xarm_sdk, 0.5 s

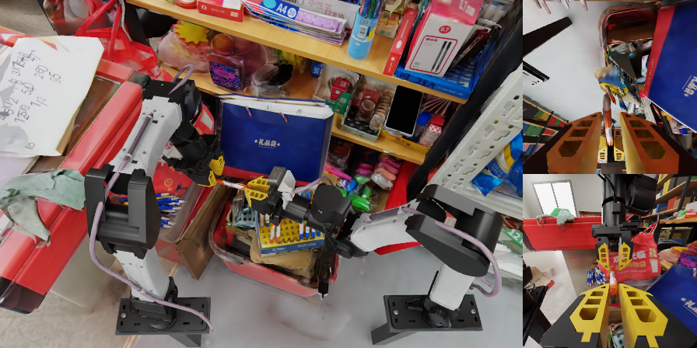R 236 106 184, 43 90 0, 90 -43 -1, 11. L 278 191 169, -20 -37 -91, 90 -43 -2, 21. Camera -158 87 959, 49 0 -87, -1 -100 0
right.set_servo_cartesian([235.8, 106.0, 183.6, -110.2, -89.6, -5.2])
right.set_gripper_position(97)
left.set_servo_cartesian([278.1, 191.2, 168.7, -178.8, 24.9, 64.8])
left.set_gripper_position(193)

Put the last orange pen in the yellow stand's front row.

right.set_servo_cartesian([231.7, 101.7, 187.0, -188.1, -86.7, 73.1])
right.set_gripper_position(0)
left.set_servo_cartesian([278.8, 197.7, 175.5, -181.2, 23.8, 59.9])
left.set_gripper_position(195)
